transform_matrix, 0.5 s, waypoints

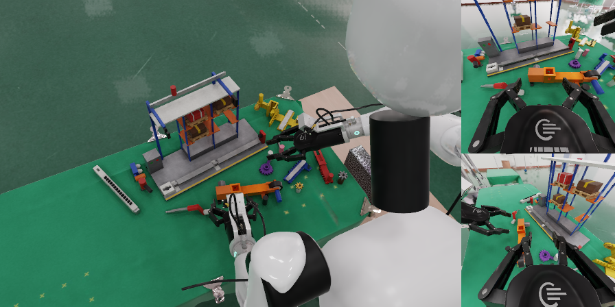R 490 -73 151, 40 81 -44, 90 -43 4, 52. L 427 96 71, 86 -24 -46, -27 -96 0, 99. Camera -133 351 1196, 52 -24 -82, -42 -91 0
right matrix: 0.157 0.902 0.401 0.490 0.409 -0.429 0.805 -0.073 0.899 0.038 -0.436 0.151; gripper: 0.052
left matrix: 0.443 -0.266 0.856 0.427 -0.122 -0.964 -0.236 0.096 0.888 0.000 -0.460 0.071; gripper: 0.099

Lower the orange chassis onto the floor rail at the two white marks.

right matrix: 0.162 0.901 0.403 0.491 0.402 -0.433 0.807 -0.074 0.901 0.032 -0.432 0.151; gripper: 0.053
left matrix: 0.471 -0.289 0.833 0.452 -0.140 -0.957 -0.253 0.089 0.871 0.002 -0.491 0.057
